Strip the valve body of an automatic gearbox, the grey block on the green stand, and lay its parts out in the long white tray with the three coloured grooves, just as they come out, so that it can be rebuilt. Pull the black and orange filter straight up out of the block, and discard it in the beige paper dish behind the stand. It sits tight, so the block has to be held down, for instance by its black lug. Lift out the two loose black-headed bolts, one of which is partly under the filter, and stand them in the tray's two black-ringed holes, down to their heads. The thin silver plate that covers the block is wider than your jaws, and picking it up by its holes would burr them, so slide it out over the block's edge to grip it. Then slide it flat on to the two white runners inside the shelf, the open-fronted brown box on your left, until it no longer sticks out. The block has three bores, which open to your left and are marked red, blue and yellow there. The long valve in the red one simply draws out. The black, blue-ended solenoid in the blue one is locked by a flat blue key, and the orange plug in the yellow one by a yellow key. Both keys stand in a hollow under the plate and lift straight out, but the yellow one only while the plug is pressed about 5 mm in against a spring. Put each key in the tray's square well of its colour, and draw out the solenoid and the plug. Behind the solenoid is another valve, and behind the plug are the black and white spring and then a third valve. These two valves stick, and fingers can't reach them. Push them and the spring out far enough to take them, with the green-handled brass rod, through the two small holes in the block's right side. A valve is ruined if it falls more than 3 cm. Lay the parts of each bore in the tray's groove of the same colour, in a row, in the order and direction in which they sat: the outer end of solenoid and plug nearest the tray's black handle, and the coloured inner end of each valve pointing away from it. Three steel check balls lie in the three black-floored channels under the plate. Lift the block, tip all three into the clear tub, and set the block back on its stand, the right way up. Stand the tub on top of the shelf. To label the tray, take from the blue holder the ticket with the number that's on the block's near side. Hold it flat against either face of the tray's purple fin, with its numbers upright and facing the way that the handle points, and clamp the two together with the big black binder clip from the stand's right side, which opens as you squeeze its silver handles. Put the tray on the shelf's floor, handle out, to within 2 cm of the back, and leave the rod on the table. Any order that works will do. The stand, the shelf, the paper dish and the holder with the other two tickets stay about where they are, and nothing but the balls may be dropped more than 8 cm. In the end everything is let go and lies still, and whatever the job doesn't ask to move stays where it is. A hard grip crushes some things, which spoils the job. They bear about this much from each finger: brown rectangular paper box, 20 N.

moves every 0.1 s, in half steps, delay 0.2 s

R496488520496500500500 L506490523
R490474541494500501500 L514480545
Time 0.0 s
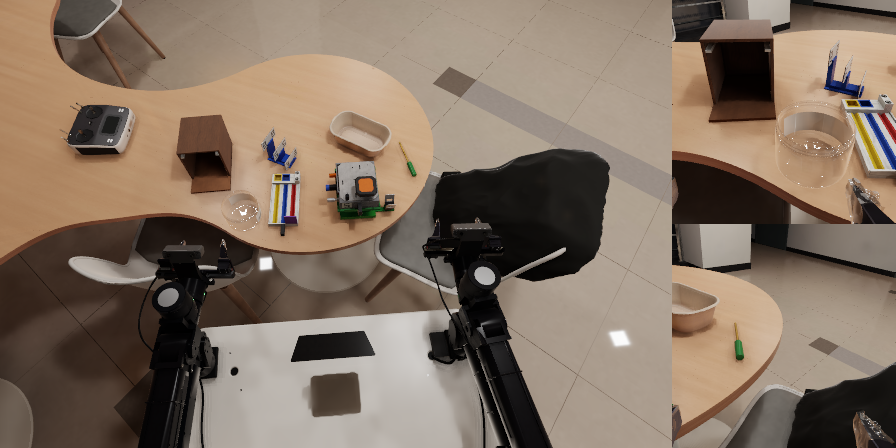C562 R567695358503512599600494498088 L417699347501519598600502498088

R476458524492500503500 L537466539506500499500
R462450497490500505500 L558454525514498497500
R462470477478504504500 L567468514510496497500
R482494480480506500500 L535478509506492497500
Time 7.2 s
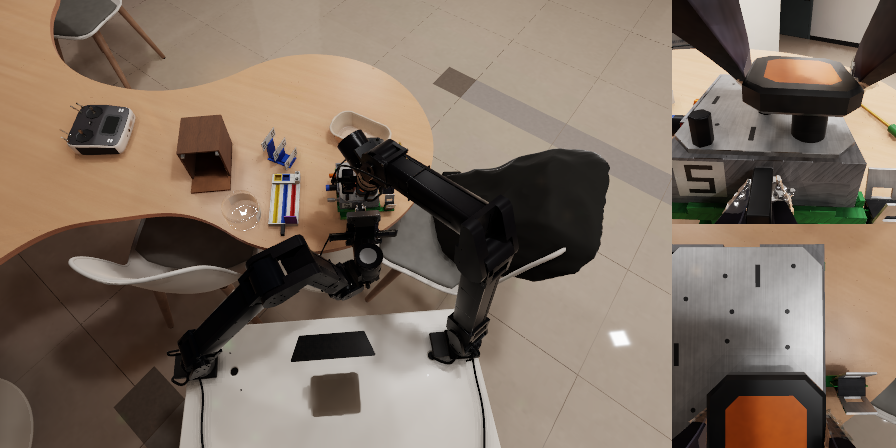C562 R514702387500590543600501499054 L511712377496503600600499504010

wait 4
L502506500
L502514500
L502518500
L502522500
L502520500
L502520500
R500496500 L502520500
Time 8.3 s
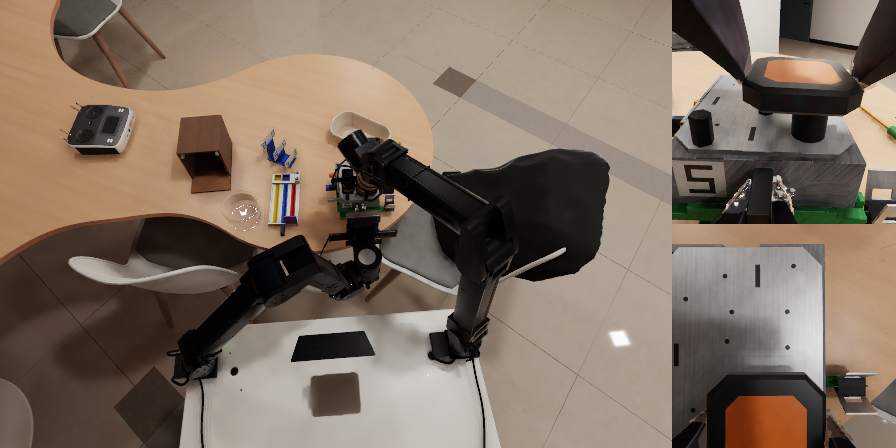C562 R514702387500590543600501499054 L511712377495502600600499505010

R500492500 L502520500
R500490498 L502520500
R500486498 L502520500
R500482498 L502520500
R500478498 L502520500
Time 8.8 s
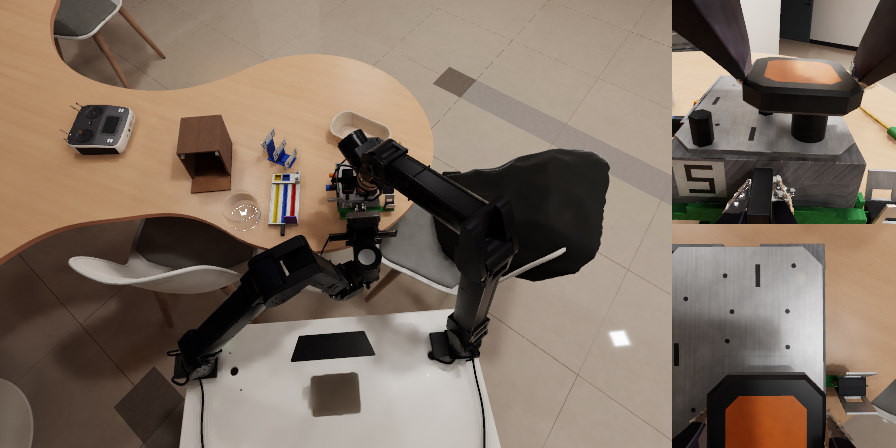C562 R514701387500590543600501499054 L511712377495502600600499505010

R502472498 L502520500
R502468498 L502520500
R502466498 L502520500
R502474498 L502520500
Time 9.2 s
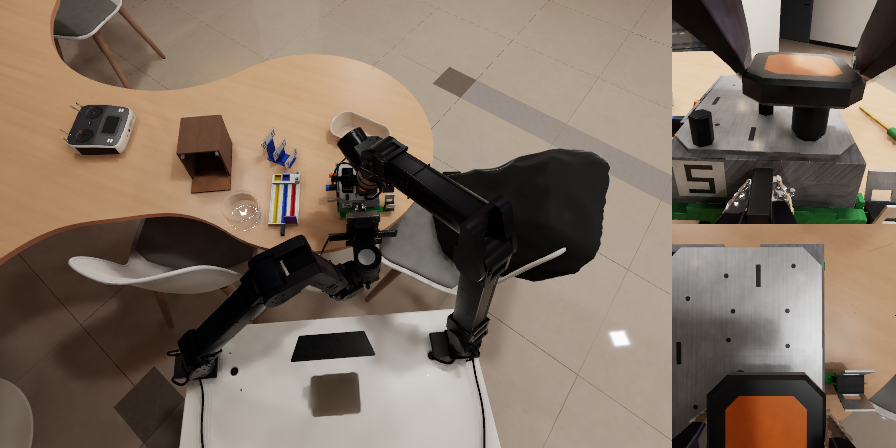C562 R514700387500591542600501500054 L511712377495502600600499505010

R502474500 L502520500
R502472500 L502520500
R502470500 L502520500
R502476500 L502520500
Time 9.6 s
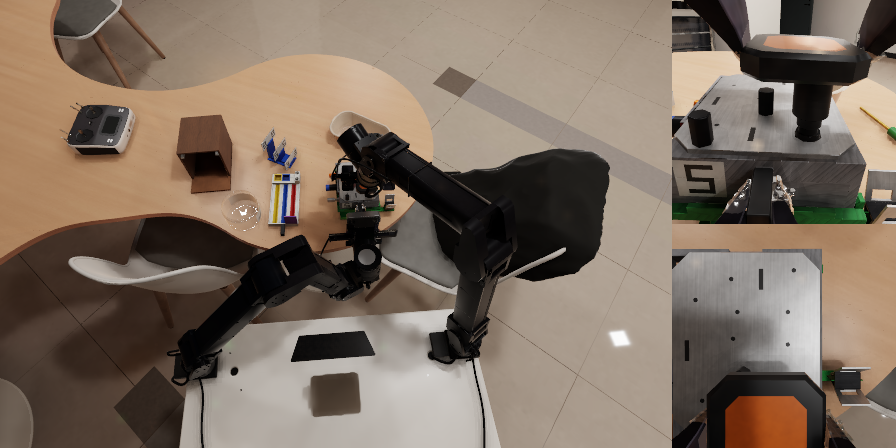C562 R514697386499591541600501500054 L511712377495502600600499505010

R502480500 L502518500
R502484500 L502520500
R502484502 L502518500
R502484502 L502518500
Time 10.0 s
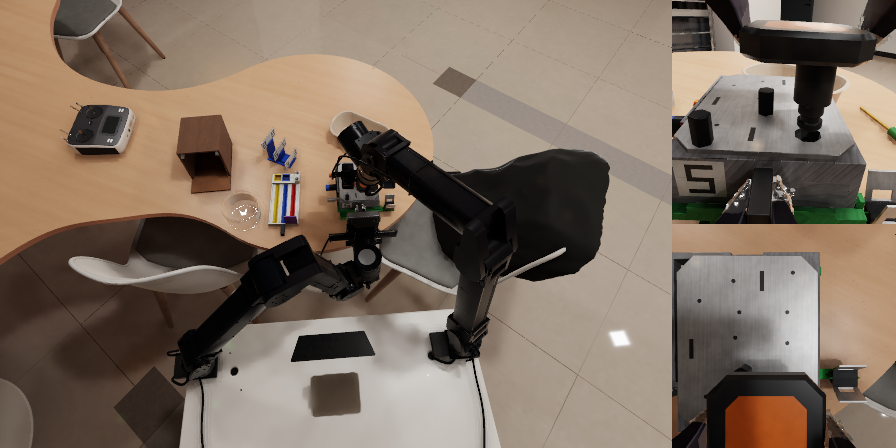C562 R514696386500591541600501500054 L511712377495502600600499505010

R502486502 L502520500
R502492500 L502520500
R502496500 L502518500
L502518500
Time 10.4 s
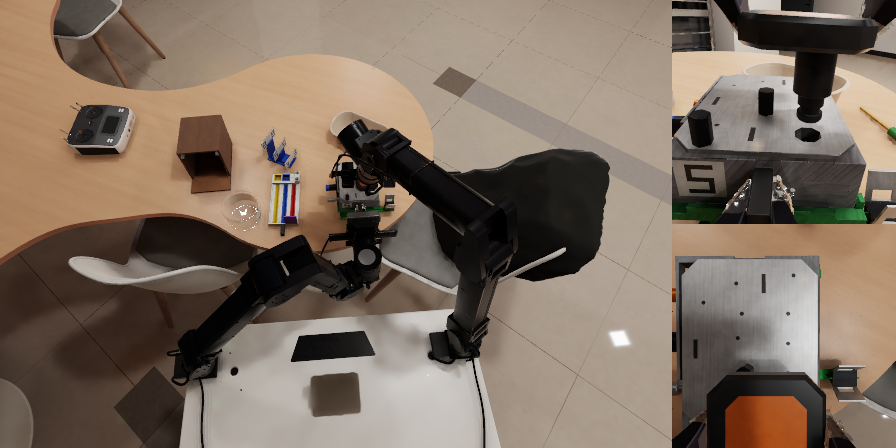C562 R514695386499591542600501500054 L511712377495502600600499505010

L502520500
L502520500
L502520500
L502518500
R501482508 L502512500
R501464516502498500490 L502506500
R500478544506494502490 L502504500
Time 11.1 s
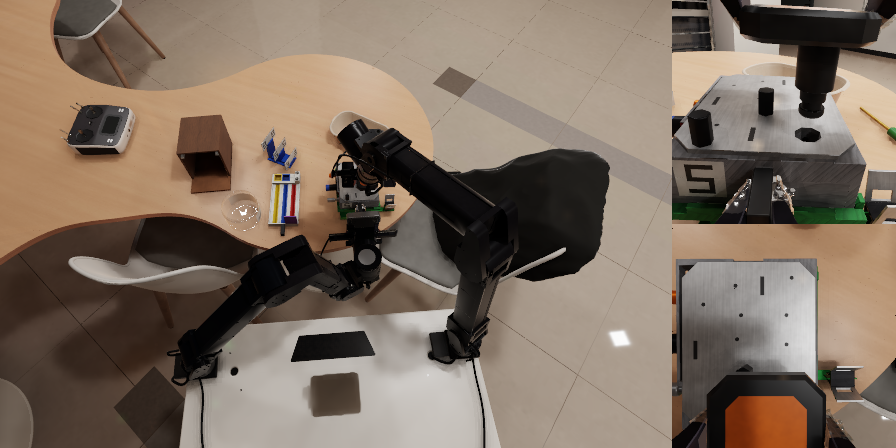C562 R514693387500590543600501500054 L511712377495502600600499505010

R503508564508488501490 L502500500
R500524568508488501490 L502498500
R494520572510486501490 L502500500498502502520
R492516576512484503490 L502500500498500502520
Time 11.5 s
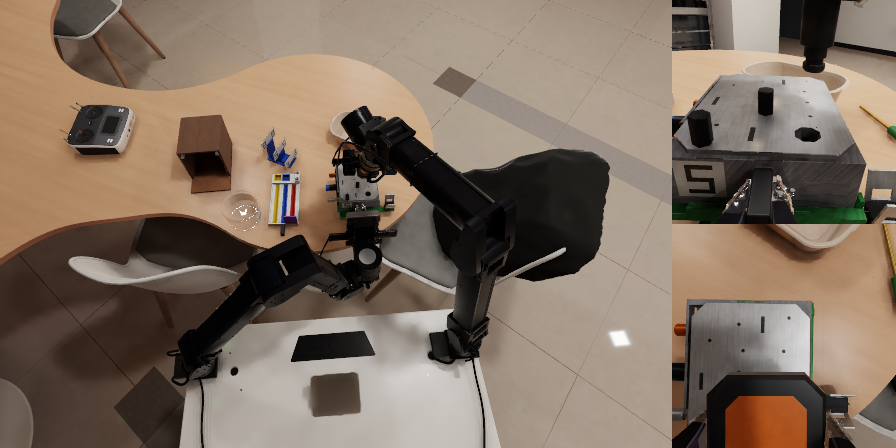C562 R516691396498588547600501502054 L511712377496503600600499504010

R492518576512484503490 L500498500500500500515
R491520578514484503490 L493492485502494496500
R493520580514484503490 L492488471502494496500
R491518578514484503490 L493490465500494498500
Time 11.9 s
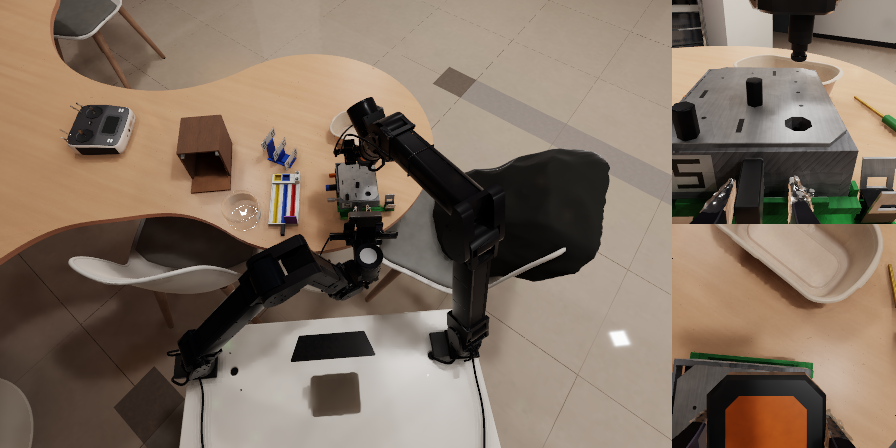C562 R515695409493585553599501510054 L511713377499504600600501501028

R491516578514484503490 L493482465496500498500
R491516580514484503490 L489476469492504497500
R493516578514484503490 L488476473490508497500
R493516578514484503490 L490476477488512499500
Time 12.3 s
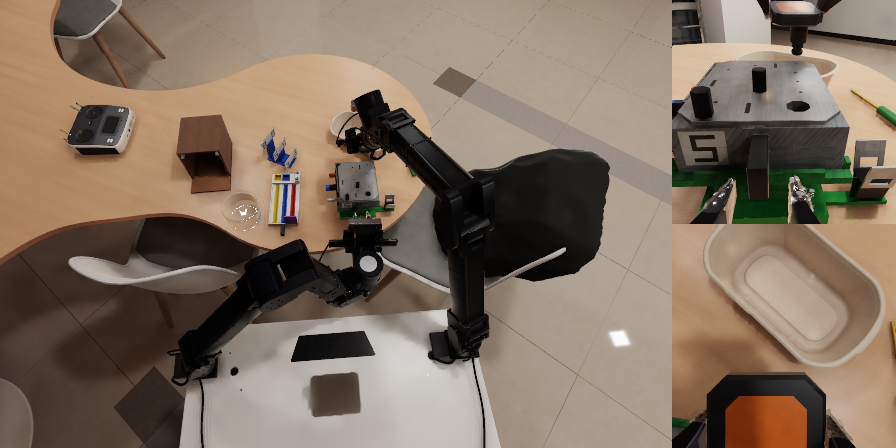C562 R515699425488580559598501519054 L510712370502508600600502498028

R493516580514484503490 L488476481484516501500
R492514574514486505490 L487476485484514501500
R492508544508490503490 L491484493490508499500
R493506538508490503490 L491486493492506499500
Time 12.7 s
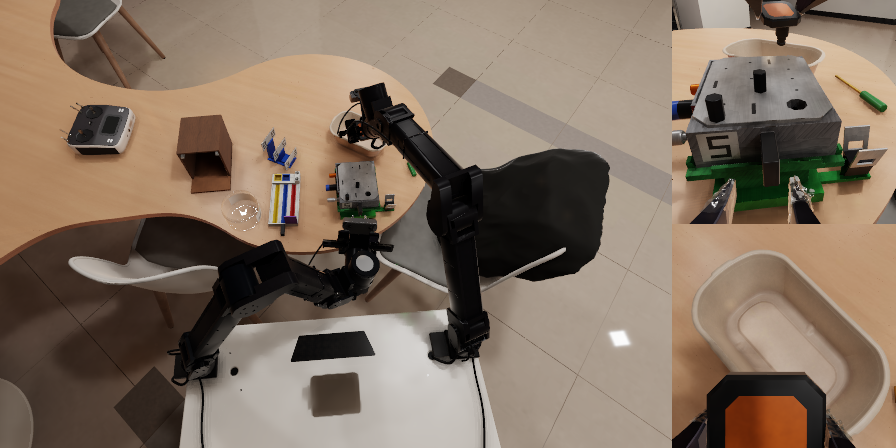C562 R515702437483576563597501525054 L510709367512517598599502487028

R491504537508490503490 L487482493490508499500
R493508540508490503490 L489476491490510499500
R495510534506492502490 L489480493492508499500
R496504524506494502490 L490488495496504500500
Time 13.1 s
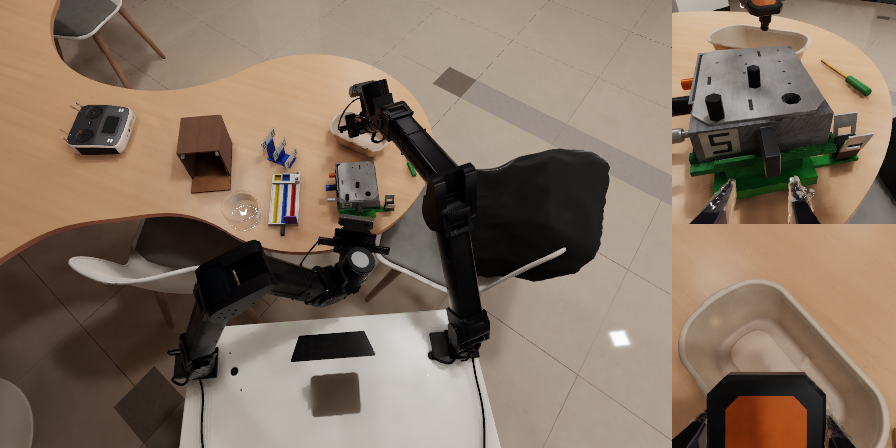C562 R515704443481573565596500528054 L508707365519524595598501480028

R494502520506494502490 L490486497496502500500
R496500522506494502490 L490482497494504499500
R492502521504492502490 L490480497494504499500
R494504520504494502490 L490482497494504499500
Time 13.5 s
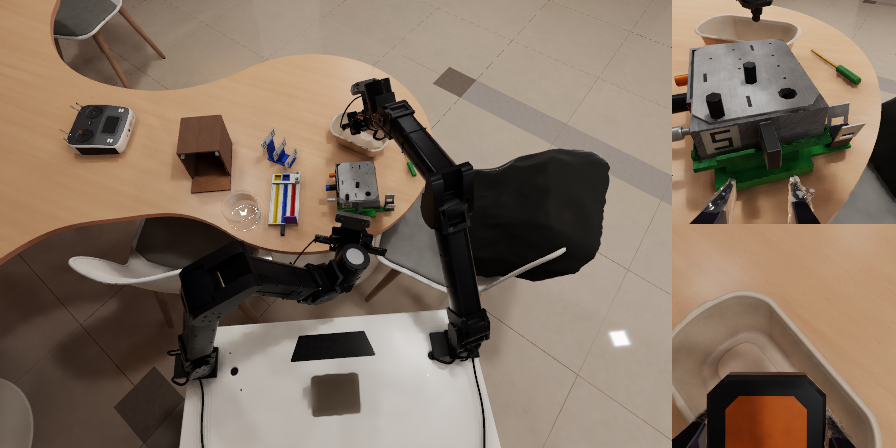C562 R516705447480572567596500529054 L508706364525530592597501474028

R495504512502494502490 L492486497
R495502508 L490486497498502500500
R496500506 L490484497496504500500
R496502504 L492484499
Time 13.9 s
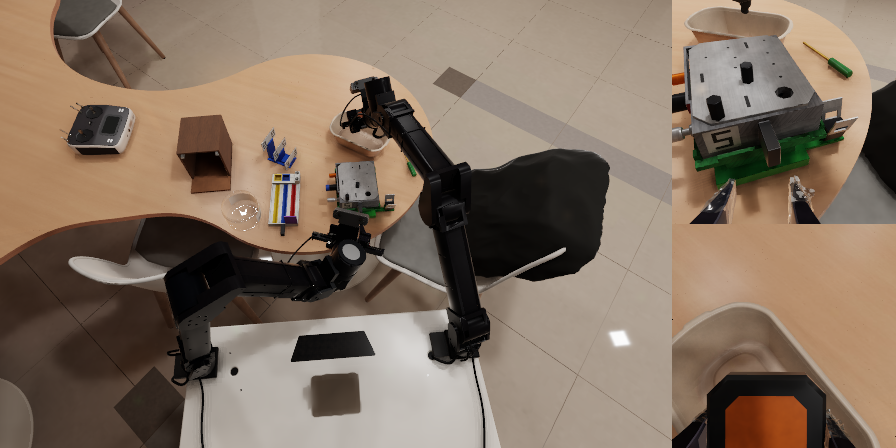C562 R516705449479571567595500531054 L507705362528534590595500470028

R494502501 L494486501
R494504501 L494490503
R496502504 L494490503504494498500
L494488503504494498500
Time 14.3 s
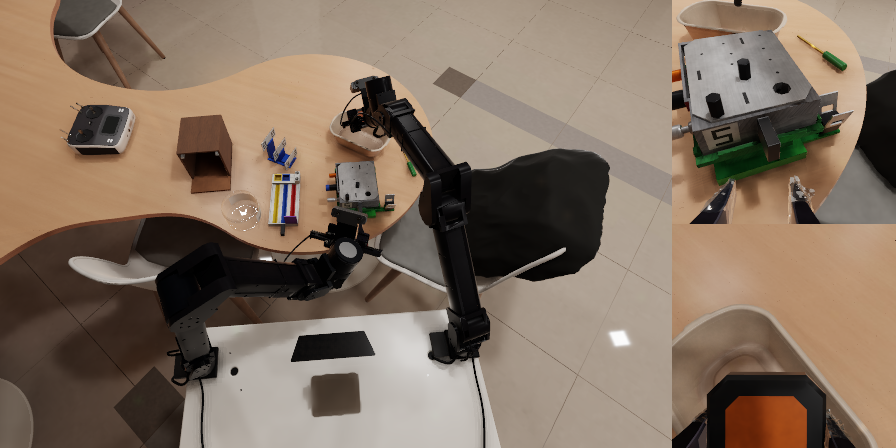C562 R515705449478571567595500532054 L506704362531536588594500467028

L494488503504494498500
L496488504
L498490504
L498494504
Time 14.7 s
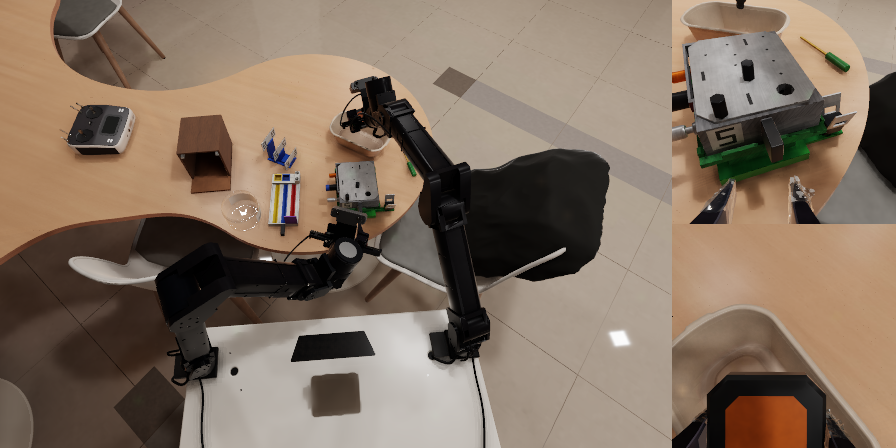C562 R515705450477571567595500532054 L506703362529535589595500469028

L500496502
hold
hold
hold
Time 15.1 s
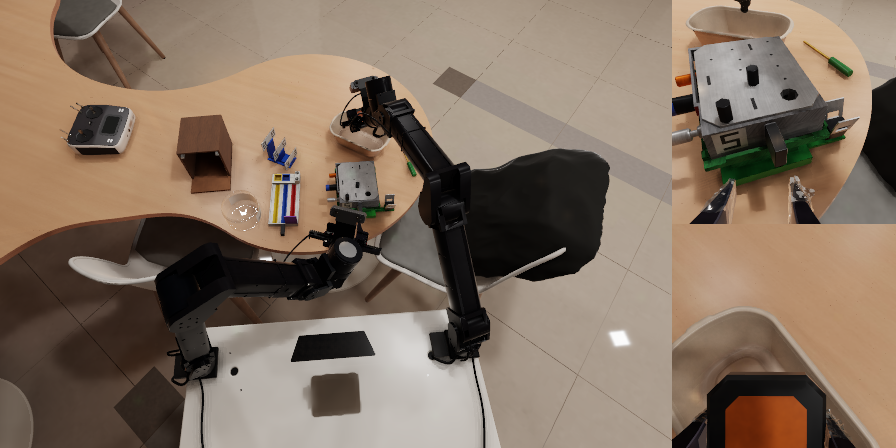C562 R515705450477571567595500532054 L506703363528534589595500470028

R500516498
R498534498
R496544496
R496532498
R494524498
R494518498
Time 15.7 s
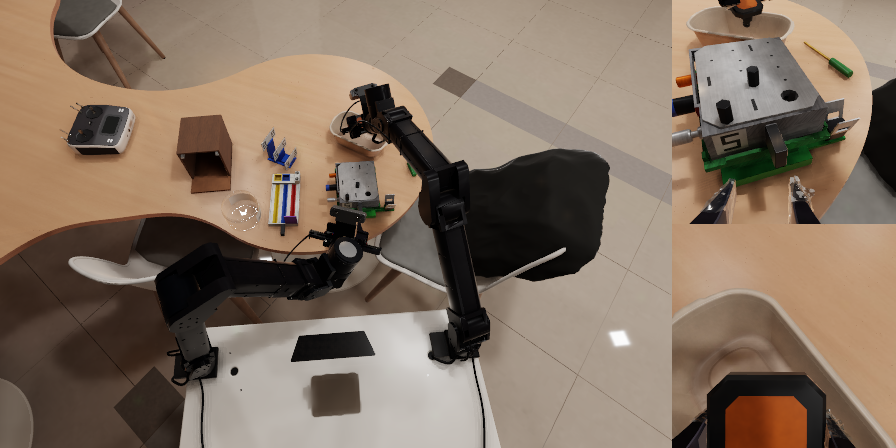C562 R515713449477571566595500532054 L506703363528534589595500470028

R496514498
R498512500
R498514498
R498510498
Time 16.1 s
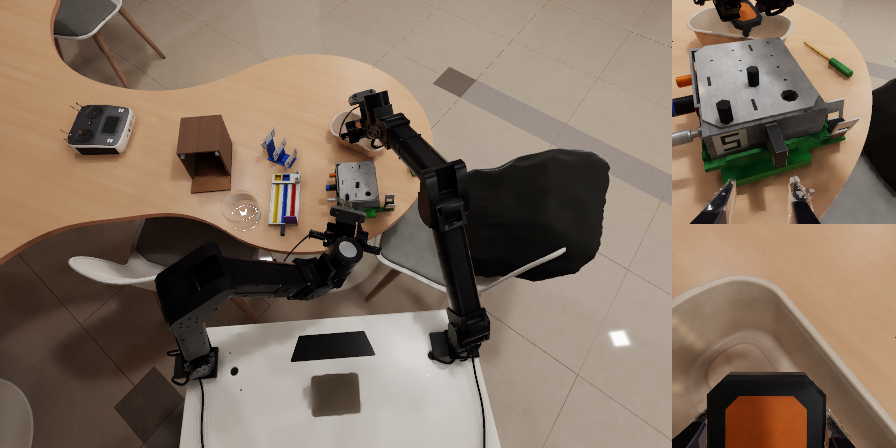C562 R515717449477571567595500533054 L506703363528534589595500470028

R498514498
R498514498
R498516498
R500514498
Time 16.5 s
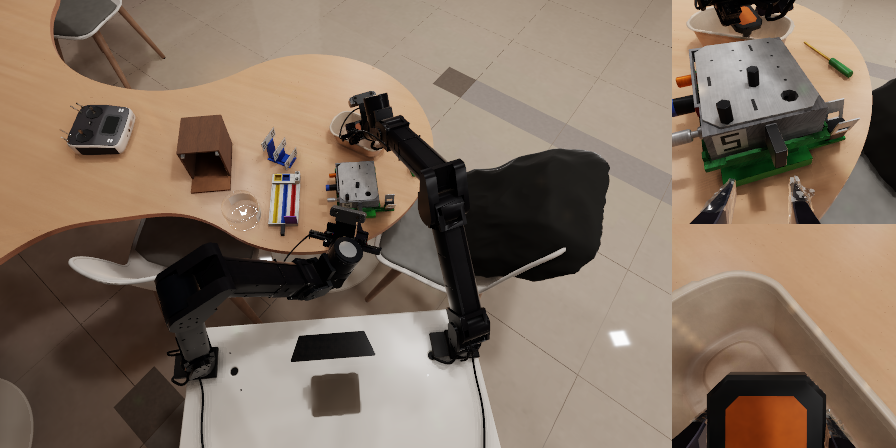C562 R514718449476570568595500533054 L506703363528534589595500470028

R500508498
R500506498498500498514
R500506498498500498513
R500504496498500500511
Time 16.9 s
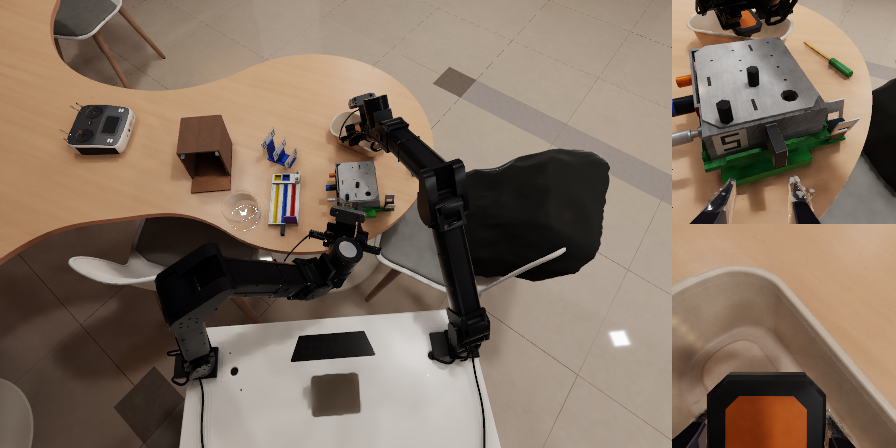C562 R514719449477570567595500533055 L506703363528534589595500470028

R501506494
R500506496
hold
hold
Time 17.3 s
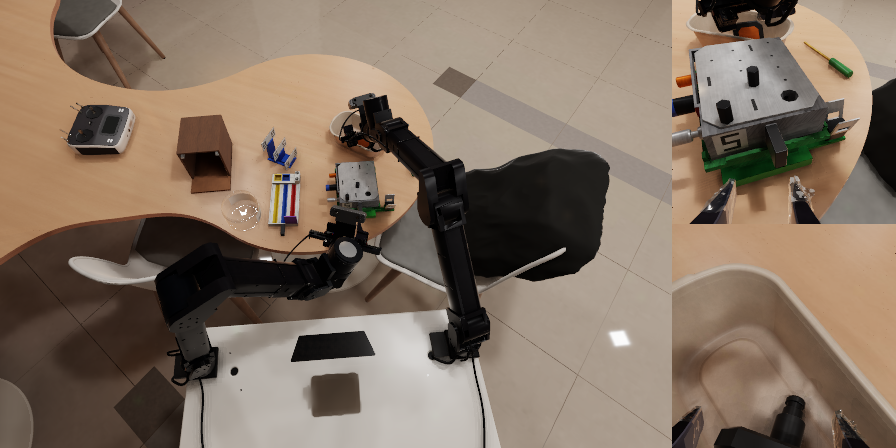C562 R514719449477570567594500533066 L506703363528534589595500470028

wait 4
R501482494 L502492502496506504500
R503464488 L502484504491512507500
R510444475500496500495 L505478510483520513500
R513434465502490500495 L505480512476526518500
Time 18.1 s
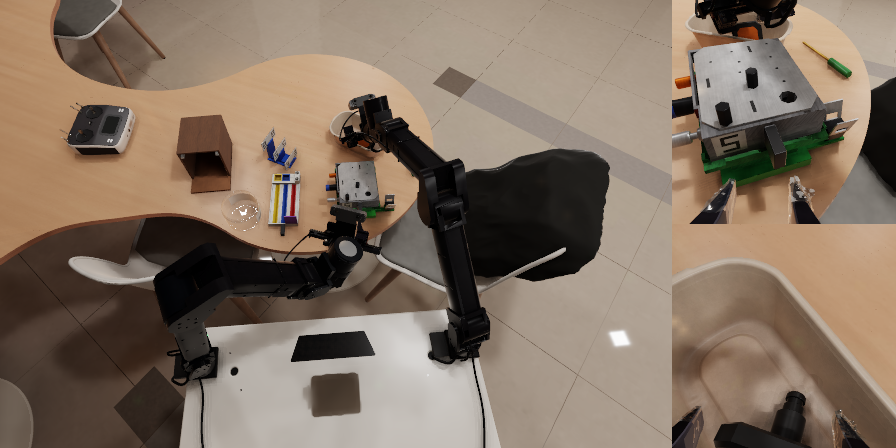C562 R515719448477572566594500533066 L506701363530536588595500468028

R522448450502480500482 L505488512476528518500
R529466438500472498485 L503496510478528518500
R533472441502472498492 L503502508481524516500
R531468442504470498483 L503500512481524516500
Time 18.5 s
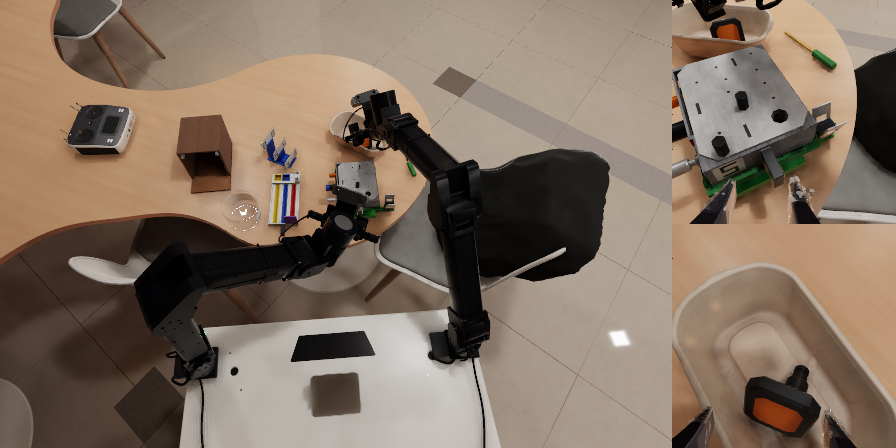C562 R517709438470572563590501543048 L506696367538549578589502455028

R529466440504468500484 L505500516481524514500
R525468438504466500491 L502506518481524514500
R526472434502466500483 L502516518481524516500
R528474430500466498484 L502518520481524516500
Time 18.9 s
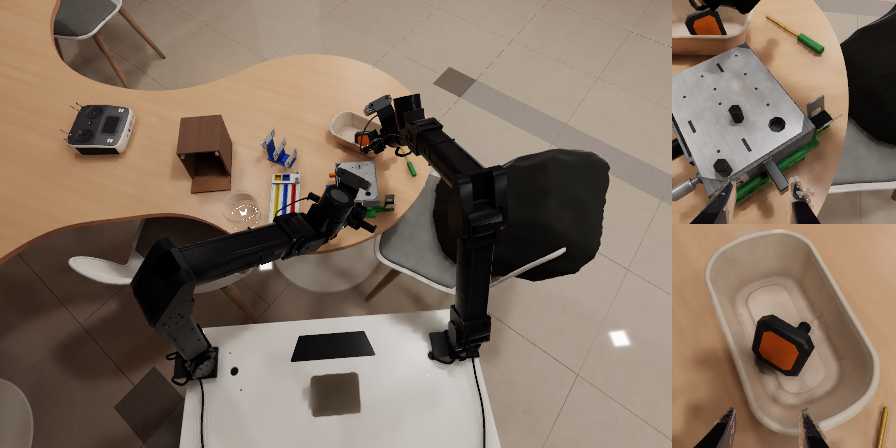C562 R525703426458571556580500560028 L507693372544561566582503443028

R526476432500466498491 L502516520481524514500
R525478438500470500490 L502518524479524514496
R521484446500474500491 L502520524481524514500
R516486451500476500500 L500522520483522515500
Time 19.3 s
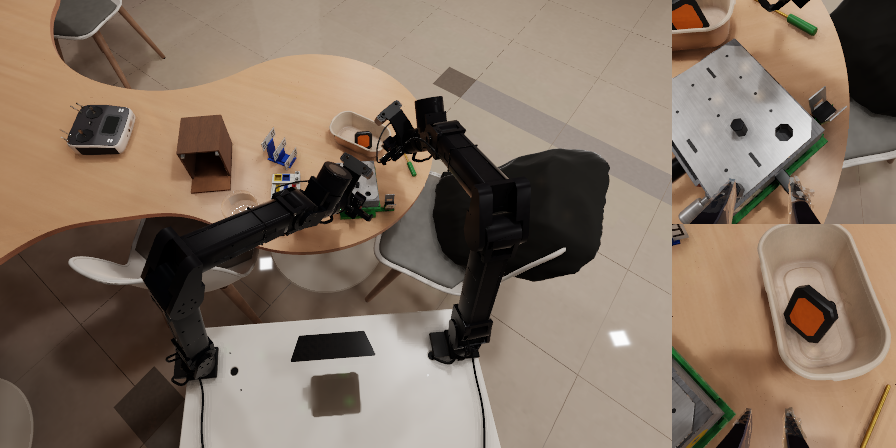C562 R529698416450571549569500572012 L507694378546569556575503434027

R509490465500482500500 L499520508485516511500
R506494472500486502494 L501518508487514509500
R506496476498490502494 L501516510487514507500
R504496478498490502500 L501516510487514507500
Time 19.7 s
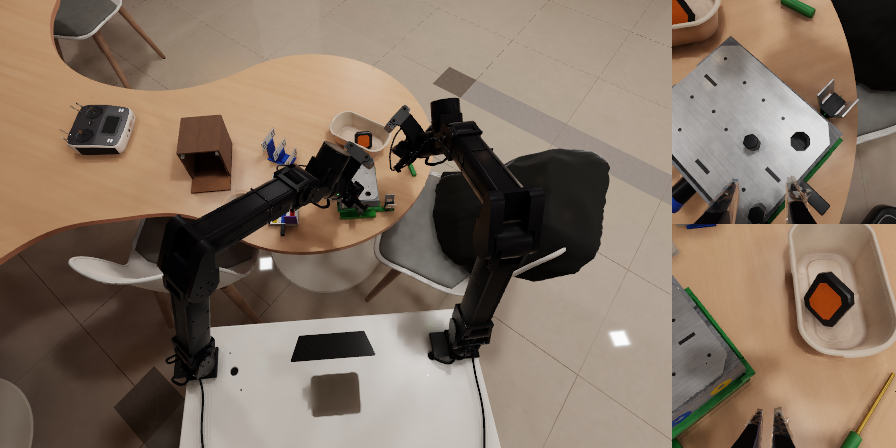C562 R533696410445571544562499578000 L507695383546576546569503428025

R504494482500492502500 L499516508490512505500
R501494484500492502500 L502514504492510505500
R499498488 L502514502492510503500
R499500492 L502514504490510503500
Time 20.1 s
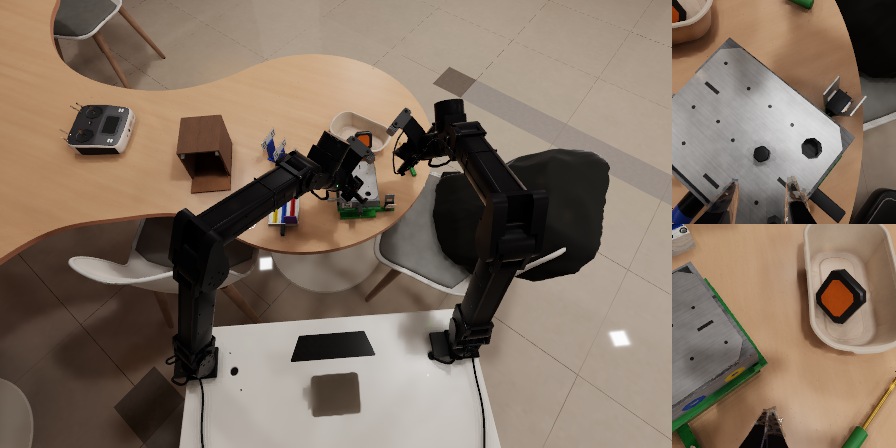C562 R533695407443571541559499581000 L506697386545579541565502424025

R498498496 L501514506490510503500
R498498496 L500514500492506503500
R498498496 L501510492494504501500
R498498496 L503508492
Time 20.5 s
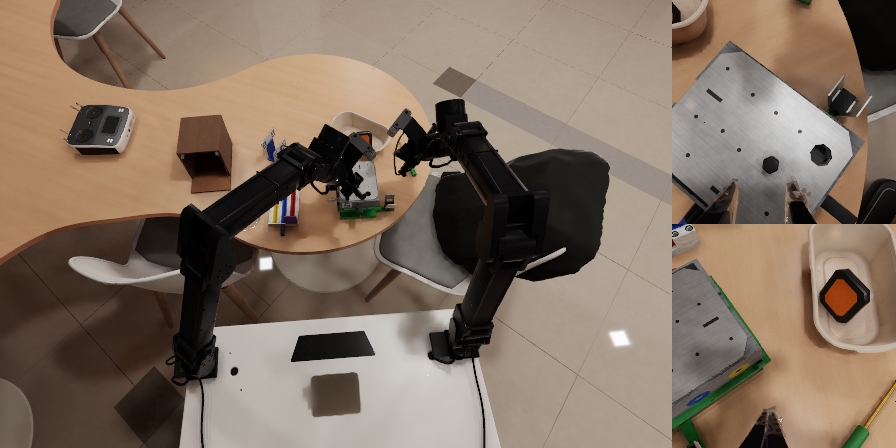C562 R533695407443571541558500582000 L506698388545581537563500422025

L503506492
L503506492
L503506492
L502506494
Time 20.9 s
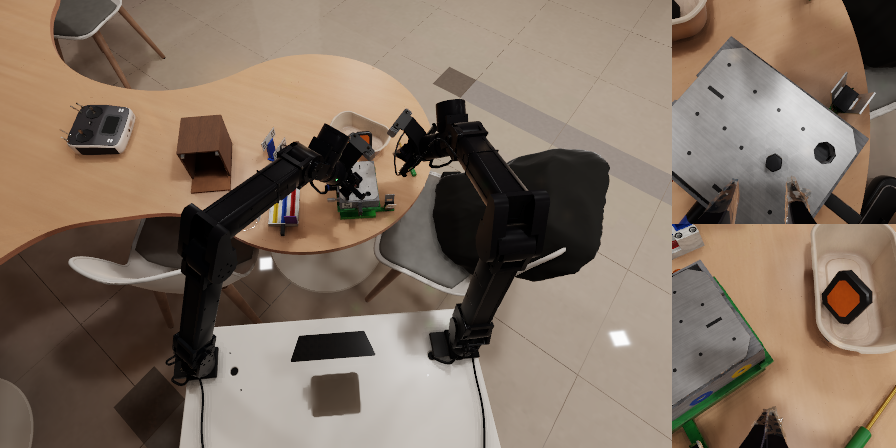C562 R533695407442571540557500582000 L506698388545582536562500422025

L502504496
L500504498
hold
hold
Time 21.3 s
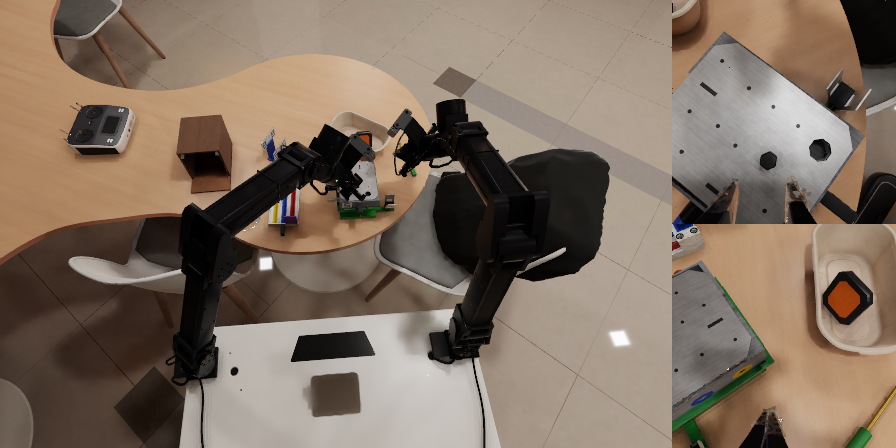C562 R533695406442571540557500582000 L506699388545582535562499421025

hold
L508510505
L513518509
L515520509
L513516507
L511510507
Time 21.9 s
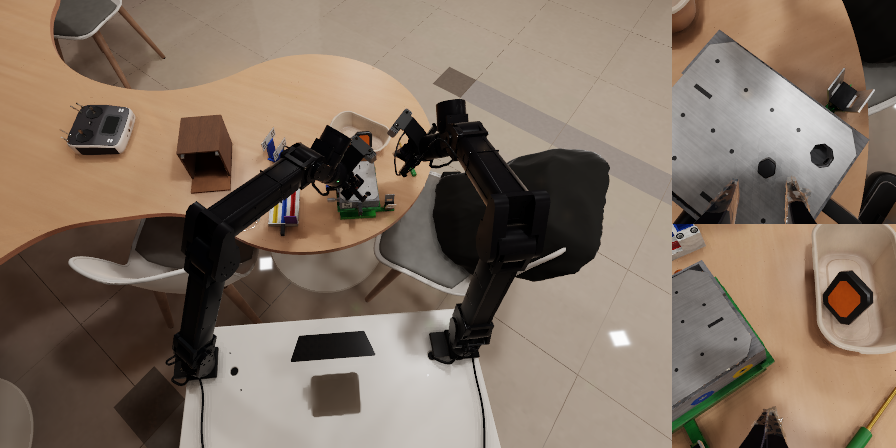C562 R533695406442571540557500582000 L508702388545583534562499421025

L509510509
L507510507
L506510504
L506512504
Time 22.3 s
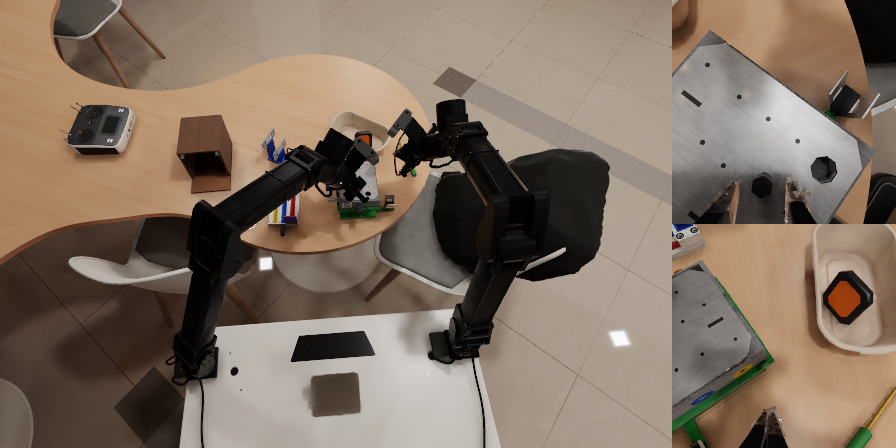C562 R533695406442571540557500582000 L509704389545582534561499421025

L504512504
L502510502
hold
hold
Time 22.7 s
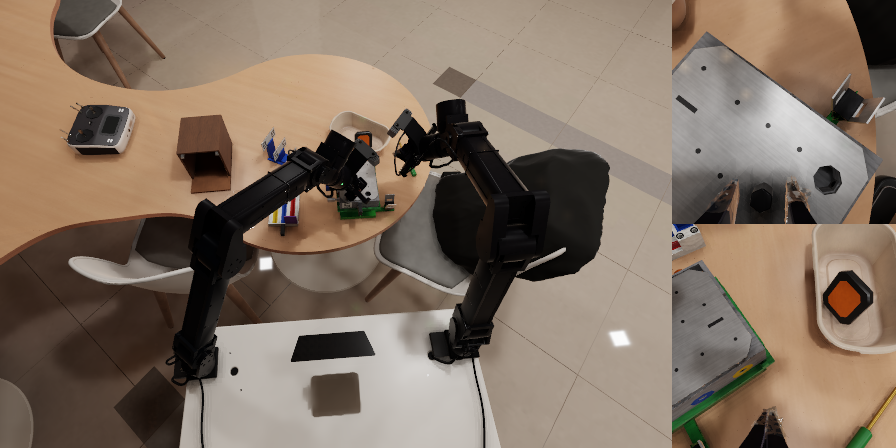C562 R533695406442571540557500582000 L510706390546582534561499421025

hold
L500500500500500500476
L500500500500500502476
L500500500500500502489
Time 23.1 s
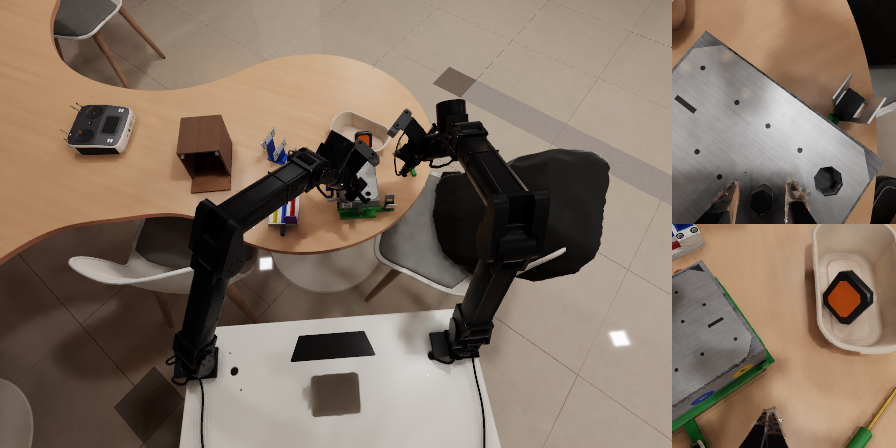C562 R533695406442571540557500582000 L510706390546582534561499421012

L500500500500500500492
L498500500500500500492
L500500500500500500492
hold
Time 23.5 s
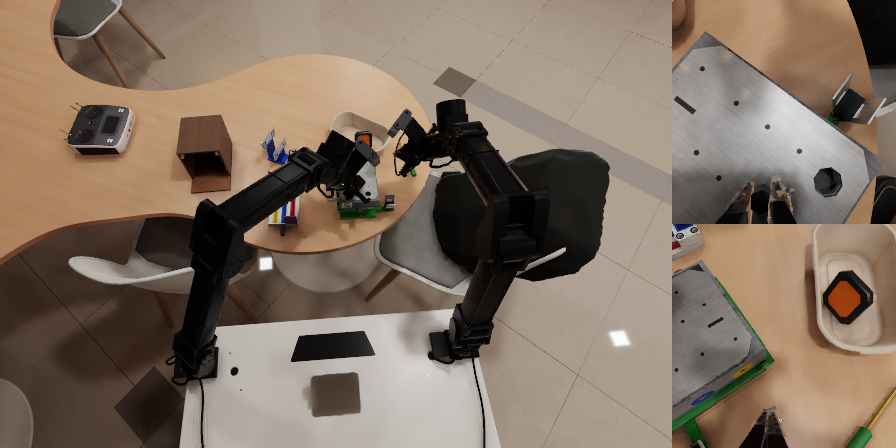C562 R533695406442571540557500582000 L510706390546582534561499421009

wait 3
L498486500
L498472500
L500458500
L500454498
L492450503500498500492
L483446507500494500492
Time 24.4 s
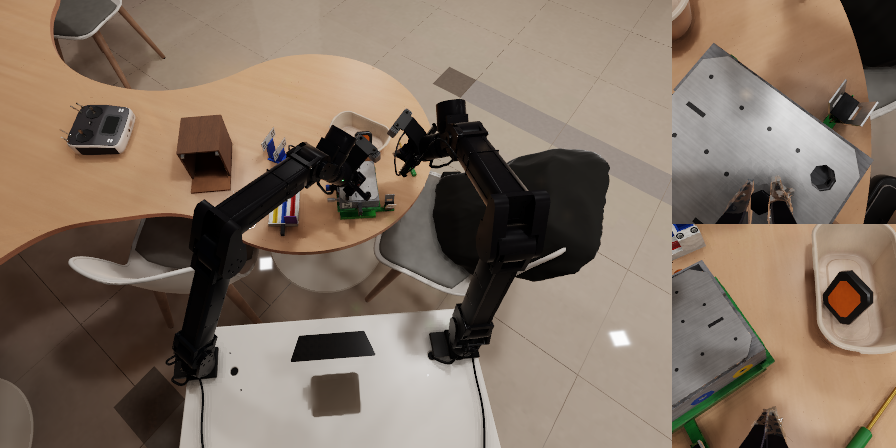C562 R533695406442571540557500582000 L510700390545582534561499421009

L460464521500486500492
L437486535500476500492
L424494544500472500492
L428488544502472498492
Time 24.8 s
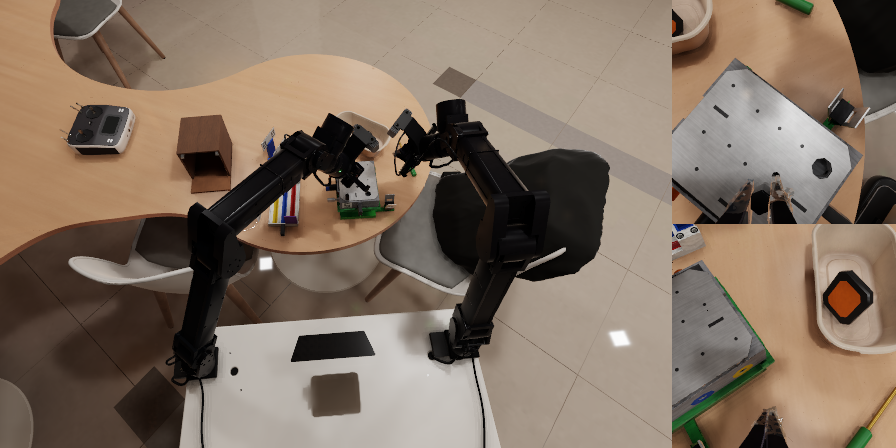C562 R533695406442571540557500582000 L504695393543583536566499425009

L432486542502474498492
L432488542502474498492
L455490528502482498492
L453496530504480498492
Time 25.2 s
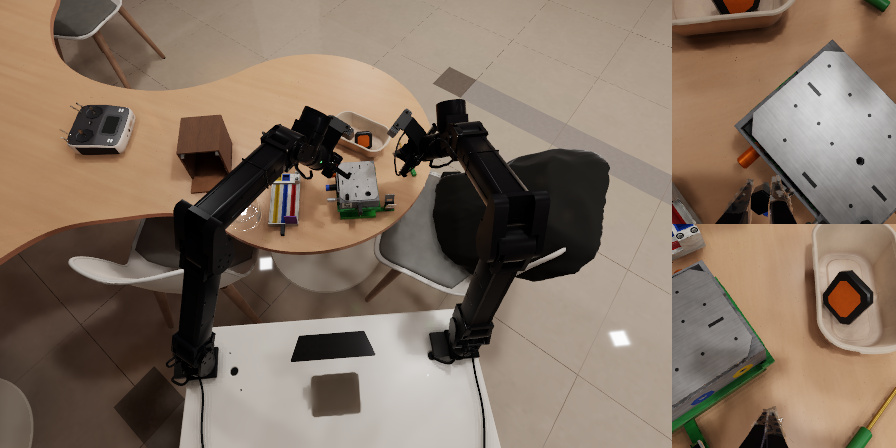C562 R533695406442571540557500582000 L491695400536583542577499437009

L445500533504478498492
L434502541504474498492
L451496532504480498492
L462510527504484498492
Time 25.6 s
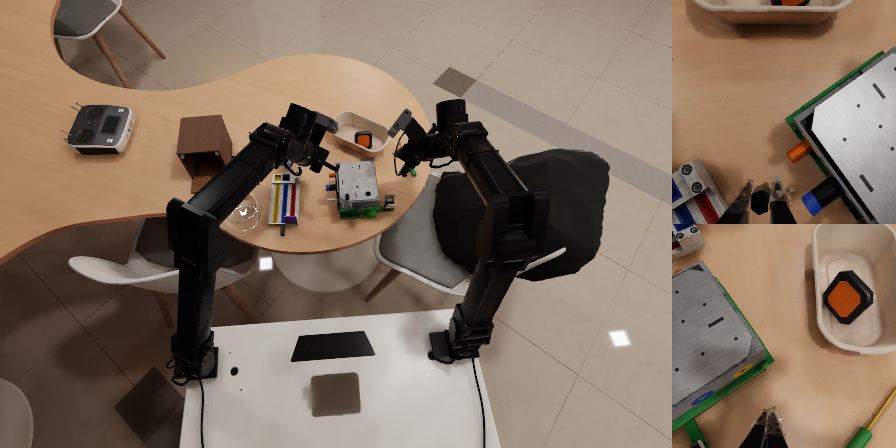C562 R533695406442571540557500582000 L481697406530583547585499447009

L462528527502484498492
L455538530502482498492
L461524529504484498492
L476528520502490498492
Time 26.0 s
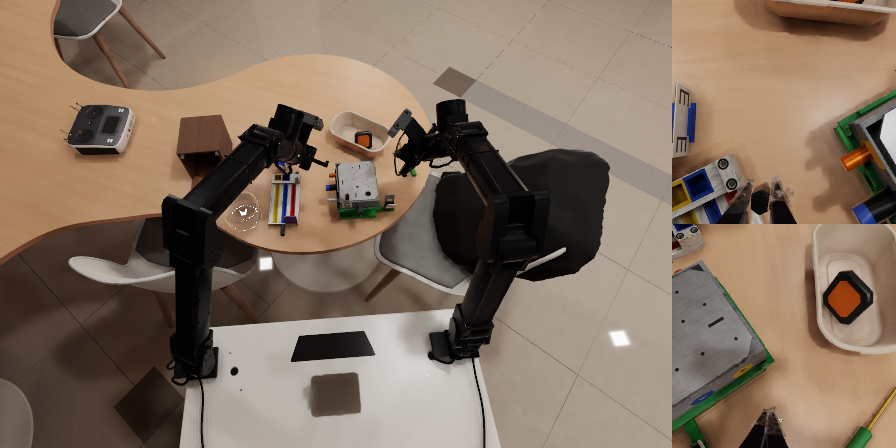C562 R533695406442571540557500582000 L473701410525583550590499456009

L485528515502492498492
L487532513502494498492
L485526513502494498492
L487518515502494498492
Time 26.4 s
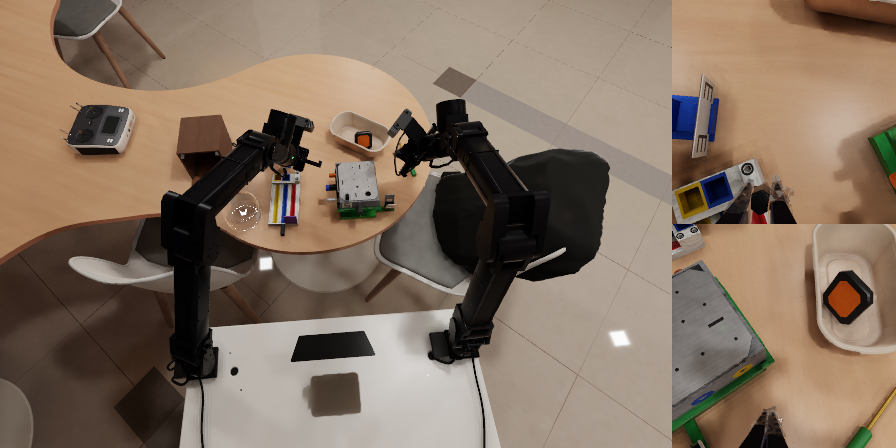C562 R533695406442571540557500582000 L470708412523583551592499460009

L491510511
L493510507
L493512507502496500492
L493514507
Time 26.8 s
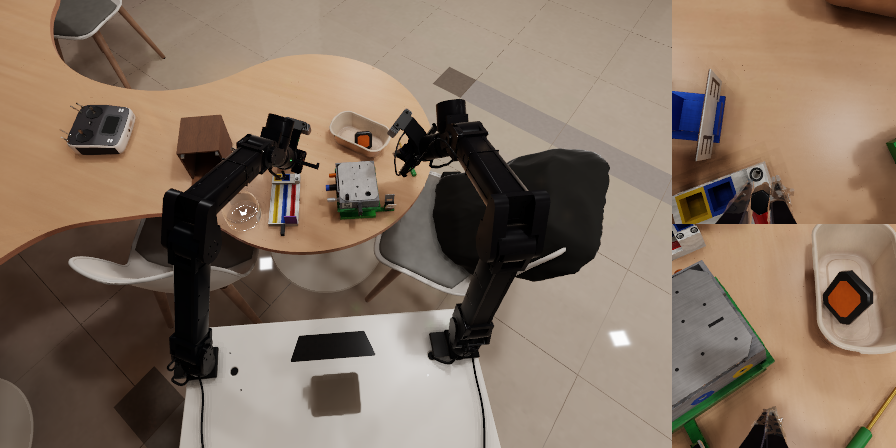C562 R533695406442571540557500582000 L468710414523582552592499462009

L491514507
L491512507502496500492
L493508507
L496504506
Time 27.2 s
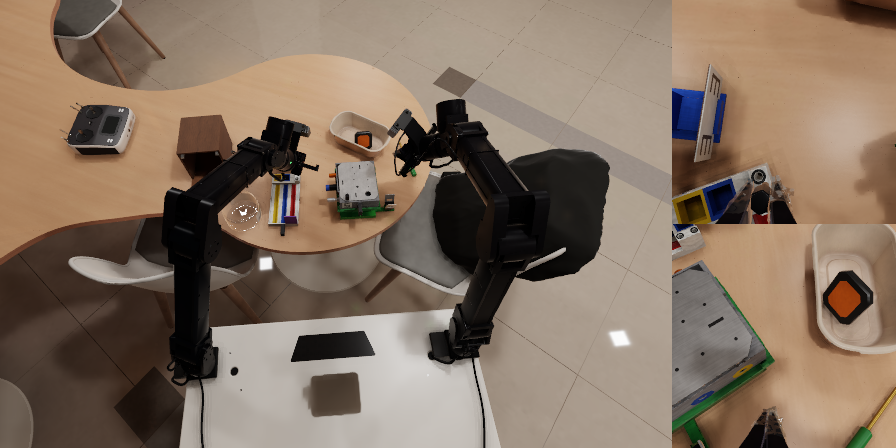C562 R533695406442571540557500582000 L468713414522582552593499463009

L496500506
L496498506
L496498506
L498498504
